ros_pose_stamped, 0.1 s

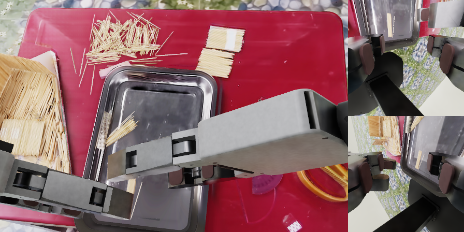R 478 -53 98, -7 76 -64, 5 -64 -77, 101. L 426 14 101, -7 -64 -77, -5 -77 64, 102. Camera 375 -136 611, 35 9 -93, 7 -99 -7
right_pose: {position: {x: 0.4778, y: -0.0532, z: 0.0976}, orientation: {x: -0.906, y: -0.036, z: 0.022, w: 0.421}}
right_gripper: {position: 0.1010}
left_pose: {position: {x: 0.4257, y: 0.0138, z: 0.1012}, orientation: {x: 0.939, y: -0.034, z: -0.023, w: 0.340}}
left_gripper: {position: 0.1020}

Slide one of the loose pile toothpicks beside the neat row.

finished: true
